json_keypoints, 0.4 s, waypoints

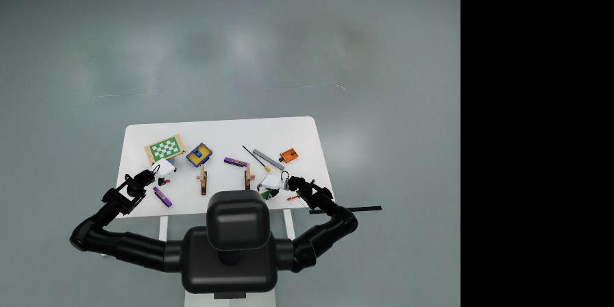R 335 -180 36, -46 53 -71, 76 65 0, 52, tips -45 115 187, -44 184 203, -49 123 149, -68 130 138, -88 137 128. L 382 291 169, -10 -14 -99, 83 -56 0, 67, tips 35 98 189, 36 196 198, 43 125 148, 65 130 140, 85 134 133. Camera -90 -7 1309, 47 0 -88, -1 -100 0
{"right": {"points": [390.2, -243.5, 120.8, 307.4, -203.2, 35.8, 361.7, -156.2, 35.6], "thumb": [-44.7, 114.6, 186.8], "index": [-44.3, 183.6, 202.7], "middle": [-49.2, 123.4, 148.5], "ring": [-68.3, 130.0, 137.7], "little": [-87.5, 136.8, 127.8]}, "left": {"points": [393.4, 308.3, 287.6, 417.6, 267.0, 169.3, 345.8, 315.7, 169.5], "thumb": [35.1, 98.1, 188.6], "index": [36.1, 196.2, 197.8], "middle": [43.3, 125.0, 147.6], "ring": [64.6, 130.2, 140.5], "little": [85.4, 134.2, 133.0]}}

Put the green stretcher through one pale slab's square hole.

{"right": {"points": [381.7, -232.7, 106.1, 298.6, -192.6, 21.4, 352.7, -145.5, 21.1], "thumb": [-44.7, 114.8, 186.7], "index": [-44.5, 182.8, 202.8]}, "left": {"points": [393.4, 308.4, 287.7, 420.0, 265.5, 169.4, 343.3, 317.6, 169.6], "thumb": [35.1, 98.5, 188.6], "index": [36.3, 195.6, 197.9]}}
